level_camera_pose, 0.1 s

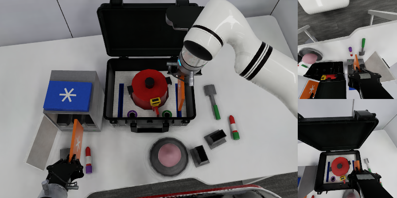R 93 631 369, 0 94 33, 100 1 -4, 8. L -208 705 147, 0 70 71, -100 -1 1, 8. Camera 827, 0 91 42, 100 0 0
R523658342500594533600501496008 L448676287500570571400499501008

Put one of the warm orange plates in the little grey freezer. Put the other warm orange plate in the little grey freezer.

R517655334500596529599504488000 L448676288500570571400500501000
